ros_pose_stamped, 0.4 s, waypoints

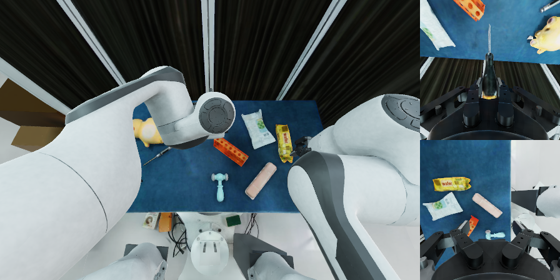R 333 -246 314, 1 0 -100, -100 1 -1, 85. L 569 31 290, 62 9 -78, -14 99 0, 28. Camera 193 5 829, 39 2 -92, 6 -100 0
right_pose: {position: {x: 0.3333, y: -0.2456, z: 0.3141}, orientation: {x: -0.702, y: 0.712, z: -0.006, w: 0.004}}
right_gripper: {position: 0.0850}
left_pose: {position: {x: 0.5692, y: 0.0306, z: 0.2903}, orientation: {x: -0.066, y: 0.940, z: 0.023, w: 0.333}}
left_gripper: {position: 0.0280}

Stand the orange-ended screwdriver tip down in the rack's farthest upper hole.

left_pose: {position: {x: 0.5178, y: -0.0003, z: 0.2827}, orientation: {x: -0.188, y: 0.866, z: 0.102, w: 0.451}}
left_gripper: {position: 0.0003}
